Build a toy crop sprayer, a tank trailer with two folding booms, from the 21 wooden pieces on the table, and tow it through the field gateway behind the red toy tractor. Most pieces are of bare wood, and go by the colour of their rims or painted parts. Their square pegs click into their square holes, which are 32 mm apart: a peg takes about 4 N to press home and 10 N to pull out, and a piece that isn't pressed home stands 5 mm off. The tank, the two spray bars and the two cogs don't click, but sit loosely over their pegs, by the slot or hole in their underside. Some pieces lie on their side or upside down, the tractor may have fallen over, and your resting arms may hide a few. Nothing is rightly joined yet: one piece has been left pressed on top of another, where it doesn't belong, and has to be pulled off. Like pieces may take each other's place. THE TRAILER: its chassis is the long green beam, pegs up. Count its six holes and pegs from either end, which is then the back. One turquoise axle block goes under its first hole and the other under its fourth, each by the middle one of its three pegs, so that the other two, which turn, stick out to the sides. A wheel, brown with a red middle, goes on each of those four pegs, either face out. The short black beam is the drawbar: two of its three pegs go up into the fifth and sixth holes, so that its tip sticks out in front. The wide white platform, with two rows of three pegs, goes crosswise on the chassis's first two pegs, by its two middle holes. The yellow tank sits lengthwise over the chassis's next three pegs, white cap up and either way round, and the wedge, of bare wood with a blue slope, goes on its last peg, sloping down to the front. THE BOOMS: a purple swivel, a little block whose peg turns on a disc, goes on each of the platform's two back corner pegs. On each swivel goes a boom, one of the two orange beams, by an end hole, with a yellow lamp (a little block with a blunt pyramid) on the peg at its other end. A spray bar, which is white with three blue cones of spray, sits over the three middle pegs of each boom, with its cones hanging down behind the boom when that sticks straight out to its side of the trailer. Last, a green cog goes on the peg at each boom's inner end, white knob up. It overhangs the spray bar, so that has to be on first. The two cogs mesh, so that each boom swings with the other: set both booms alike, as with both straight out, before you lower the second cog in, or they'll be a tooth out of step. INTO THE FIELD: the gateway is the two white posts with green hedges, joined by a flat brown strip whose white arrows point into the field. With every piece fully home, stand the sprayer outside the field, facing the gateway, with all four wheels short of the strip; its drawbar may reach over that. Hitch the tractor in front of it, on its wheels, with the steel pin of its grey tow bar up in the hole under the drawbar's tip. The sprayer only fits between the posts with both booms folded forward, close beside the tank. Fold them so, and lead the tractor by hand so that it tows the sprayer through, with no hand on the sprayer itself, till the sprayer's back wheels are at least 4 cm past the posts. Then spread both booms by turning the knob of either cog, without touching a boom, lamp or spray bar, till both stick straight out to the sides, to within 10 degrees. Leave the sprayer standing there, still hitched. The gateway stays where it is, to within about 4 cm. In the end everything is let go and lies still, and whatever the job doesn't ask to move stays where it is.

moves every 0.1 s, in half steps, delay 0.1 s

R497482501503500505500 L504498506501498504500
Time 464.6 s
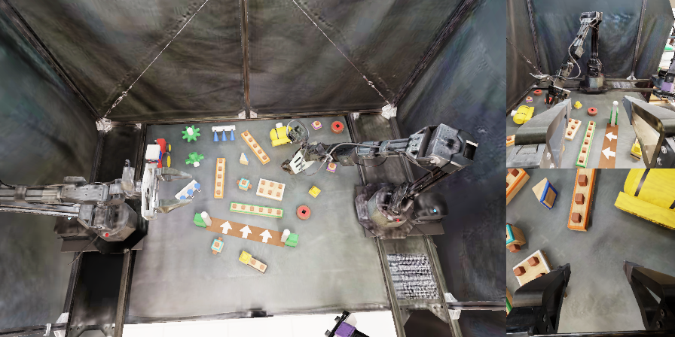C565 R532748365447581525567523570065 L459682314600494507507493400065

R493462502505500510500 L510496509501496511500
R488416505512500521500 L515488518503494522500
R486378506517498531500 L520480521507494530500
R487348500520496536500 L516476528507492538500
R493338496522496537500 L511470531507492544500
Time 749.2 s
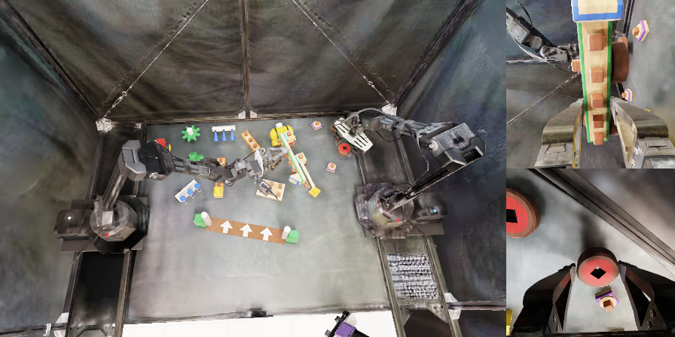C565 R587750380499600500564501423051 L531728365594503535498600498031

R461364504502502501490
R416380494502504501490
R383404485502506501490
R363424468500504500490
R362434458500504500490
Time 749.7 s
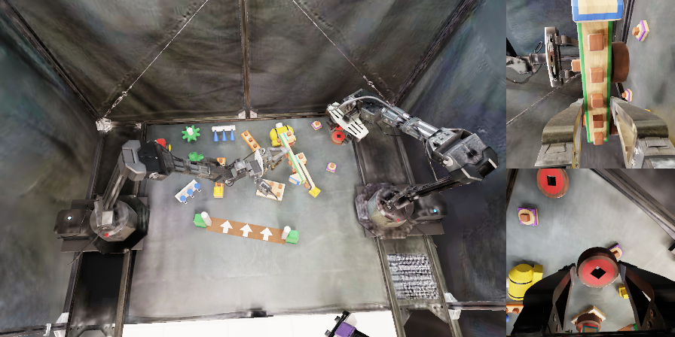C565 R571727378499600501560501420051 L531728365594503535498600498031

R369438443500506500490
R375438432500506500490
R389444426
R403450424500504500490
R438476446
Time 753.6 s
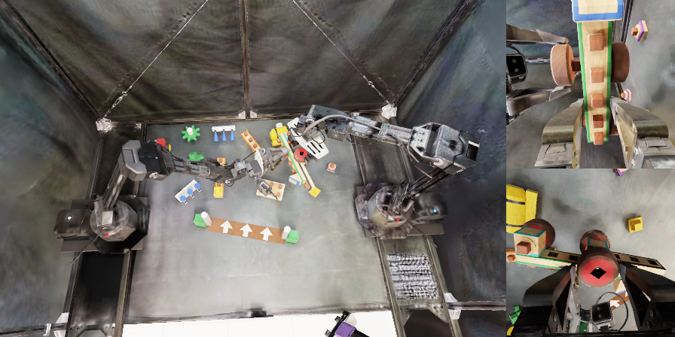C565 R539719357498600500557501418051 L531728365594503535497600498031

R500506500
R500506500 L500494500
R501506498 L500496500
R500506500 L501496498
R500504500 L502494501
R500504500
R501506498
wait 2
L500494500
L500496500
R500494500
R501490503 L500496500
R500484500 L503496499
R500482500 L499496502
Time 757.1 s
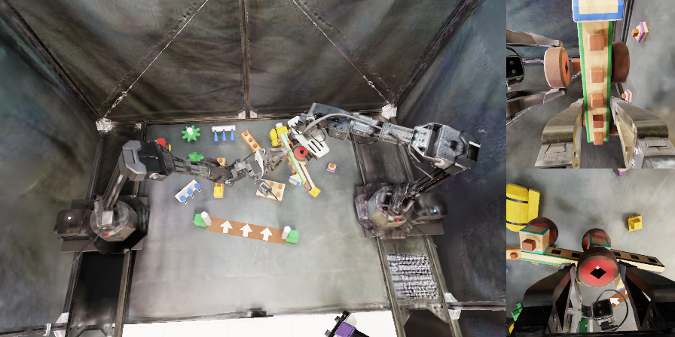C565 R538717357497600501557502418051 L531728365594503534498600498031

R507512498
R509512497
R509512499
R509512499
R507512498
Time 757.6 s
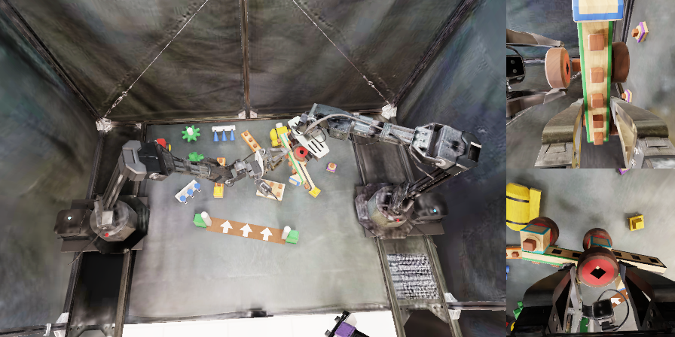C565 R538717357497600501557503418051 L531728365594503534498600498031

R504510499
R504510499
R504510499
R504510499
R507512498
R504514499
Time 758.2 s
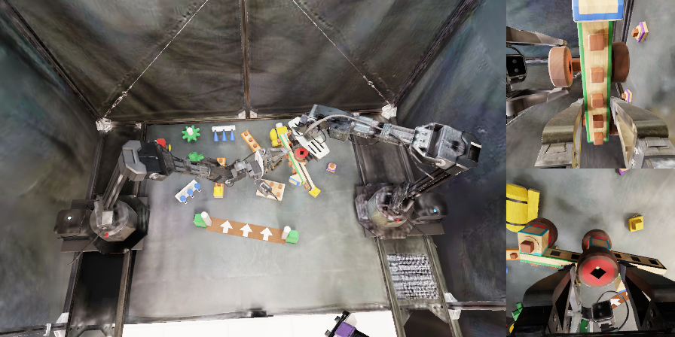C565 R539718357497600501557503418051 L531728365594503534498600498031

R504514501
R502512501
R502510501
R503508499
R503510499
R503508499
R503508499
R503508499
R503506499
R503506499
R503504499
R503504499
R503504499
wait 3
R500490500
R503476499
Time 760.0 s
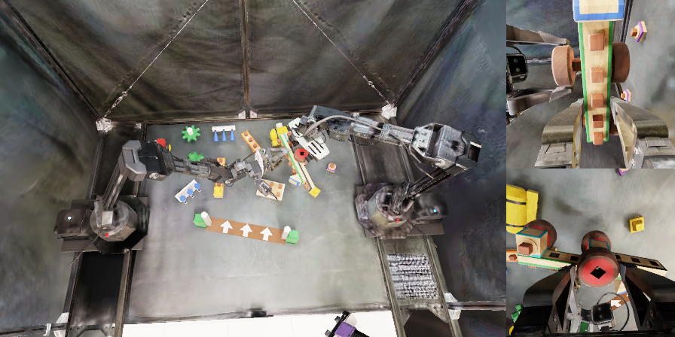C565 R539719357497600501556503417051 L531728365594503534497600498031

R490466518499490497490
R479458537500478500490
R461456576501458503490 L500506500
R450456604502444507490 L500508500
R455464607504446508490 L501508498
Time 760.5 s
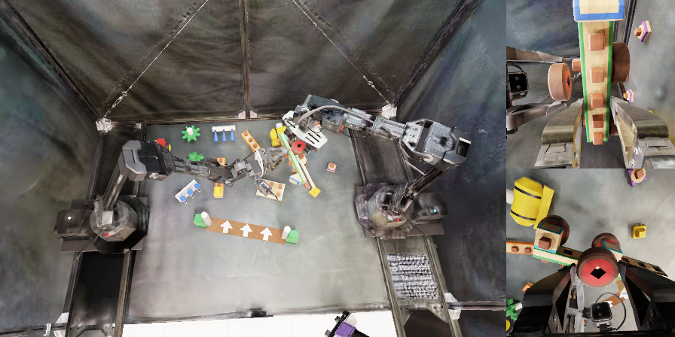C565 R536715364500600499571499430051 L531727365594502535499600498031

R462470597504452508490 L501506498
R476486562504470506490
R486498531504486506490
R491502510503494505490
R492502504503496505490
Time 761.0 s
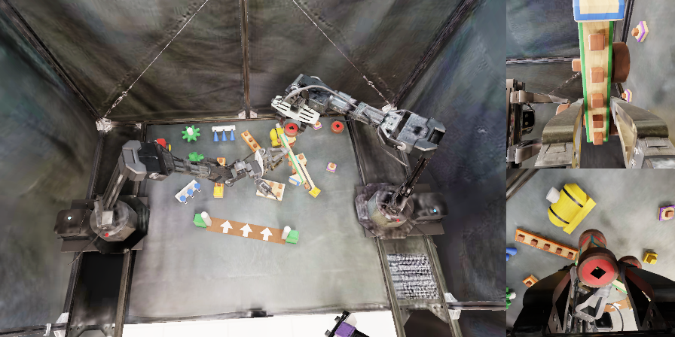C565 R531715379499600498586500450051 L531728365594503534498600498031

R496498501503498505490
R496492501503498505490
R496488499
R496486499
R496484501503496505490
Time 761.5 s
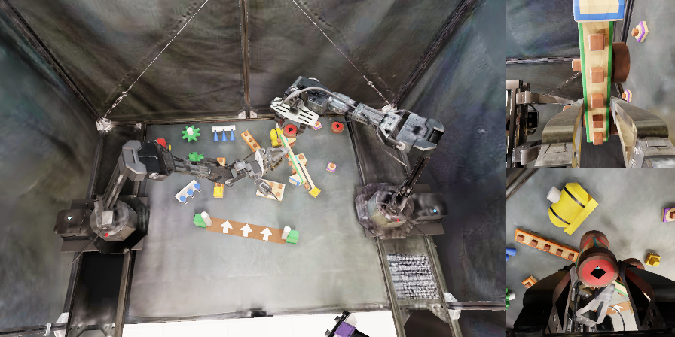C565 R531718379499600499587501450051 L531728365594503534498600498031

R495482503503498505490
R496484501
R497484501
R497486501
R497490501
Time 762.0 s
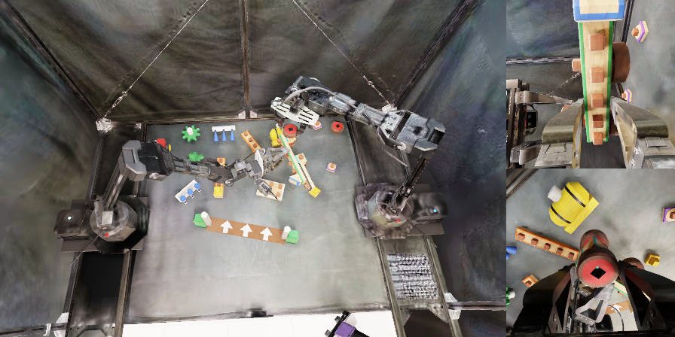C565 R531717379498600499587501451051 L531728365594503534498600498031

R496492501
hold
hold
hold
hold
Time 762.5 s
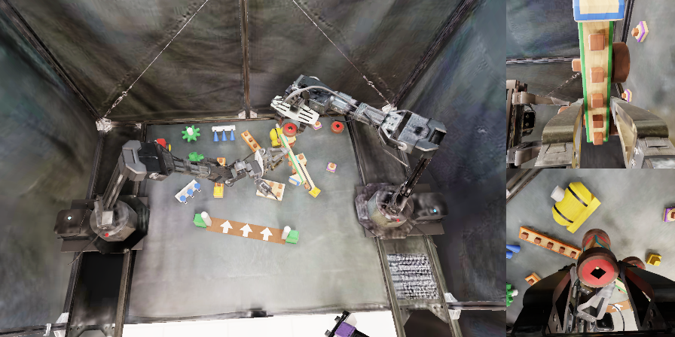C565 R530716379496600500587503451051 L531728365594503534498600498031

hold
R503506497
R502510492503498499490
R504516493
R504520493
R504516493
R502516492
R504516493
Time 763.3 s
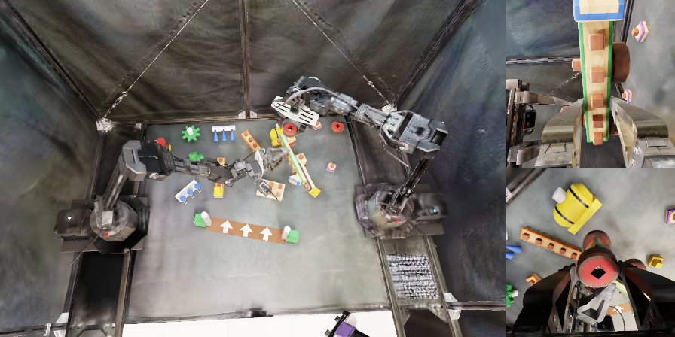C565 R531717379496600501587504451051 L531728365594503534498600498031

R504514493
R502514492
R504516493
R503510497
R503510499
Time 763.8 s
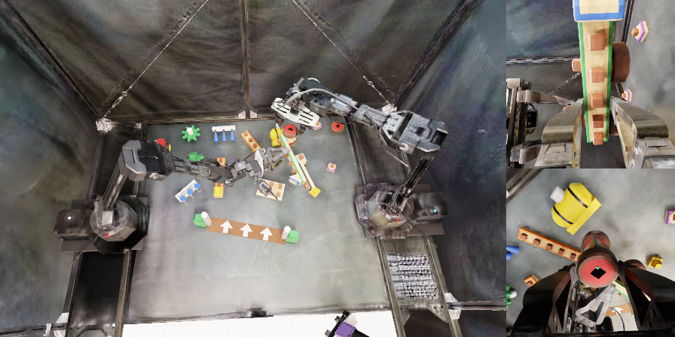C565 R531718379496600501587504452051 L531728365594503534498600498031

R499508497
R499506497
R501508498
R503508499
R502510501
R498514499
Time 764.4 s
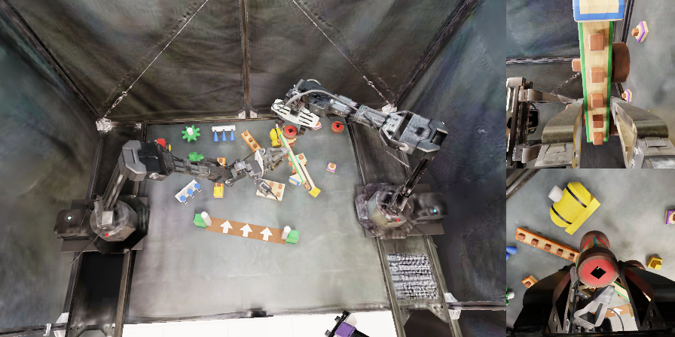C565 R531719379497600501588503452051 L531728365594503534498600498031

R501510498
R502508501
R503508499
R500506500
R501504498
R500506500
R500504500
R500504500
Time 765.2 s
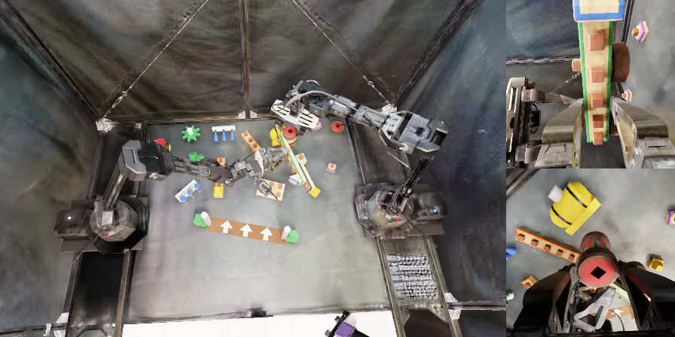C565 R531720379497600501588503452051 L531728365594503534498600498031

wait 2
L502494501
R501504498 L501492503503500499490
R499508497 L502484501503502497490
R500508500 L504478501506502496490
R501512498 L504472499504502493490
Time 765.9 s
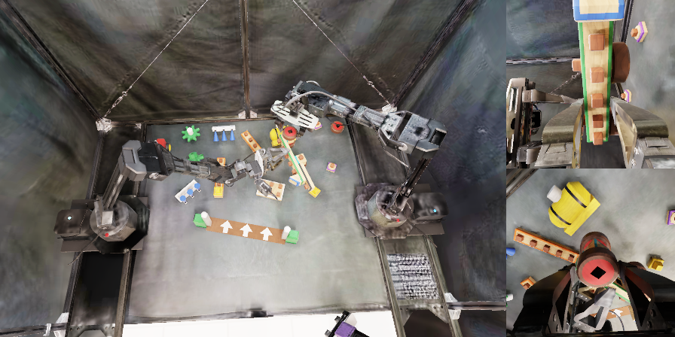C565 R531720378497600501588503452051 L531728365594503534497600498031

R503514499 L504466501507500492490
R501512498 L503468503505500491490
R501508498 L504470499505500491490
R501508496 L504470499507500492490
R501506498 L505470497507502492490
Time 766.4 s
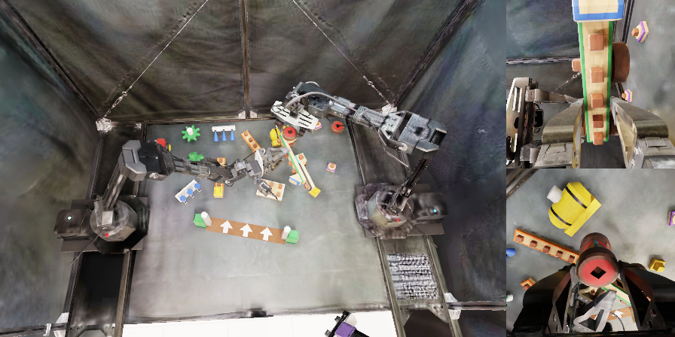C565 R531721379497600501588504452051 L531728365594502534498600498031

R501506496 L504478501504500495490
R501504496 L504480499
R501502498 L502490501503500499490
R498502499 L501496503
R501502498 L500502500499500502490
R498500499
R500502500
L499496502
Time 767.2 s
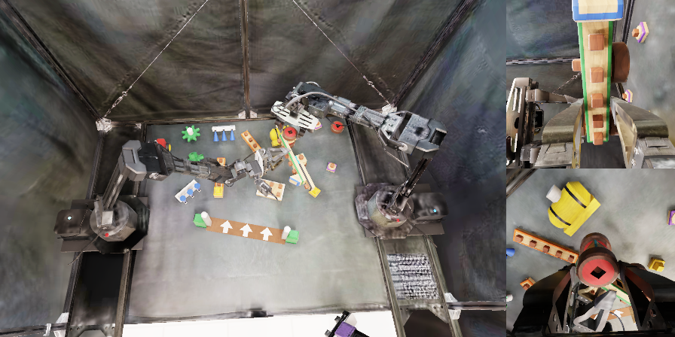C565 R531721378497600501587503452051 L532728365594502534498600498031

hold
hold
L499496502
L500496500
L499496502
hold
R499498502 L499496502
L499496502
L499496502
L499496502
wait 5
R498500499500500500514
R499498502500500500514
R498498499500500500512
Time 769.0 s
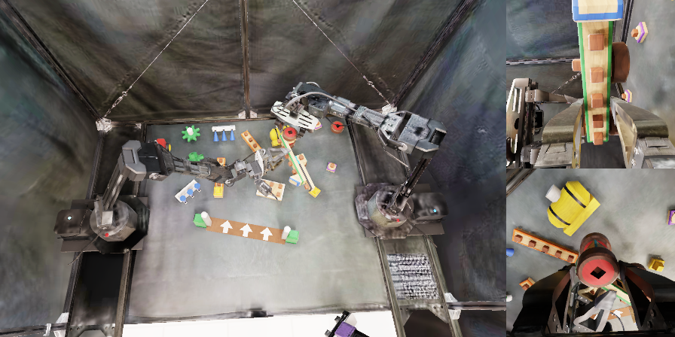C565 R531721378497600501587503452057 L531727365594503534498600498031

R498498499 L501508498
L501510498
L501508498
L501510498
R498494499 L501508498
R499488502 L500508500
R499488502 L503506499
R499494502 L501508498
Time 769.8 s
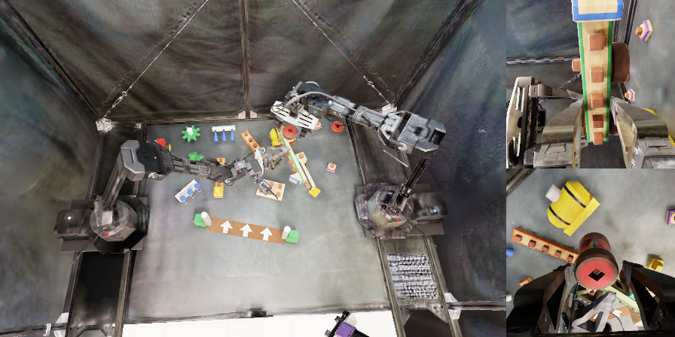C565 R531721378498600500588502452064 L531726365594502534499600499031

R500496500 L501508498
R499496502 L501508496
L501508496
L501508496
R499496502 L501508496
L501506498
hold
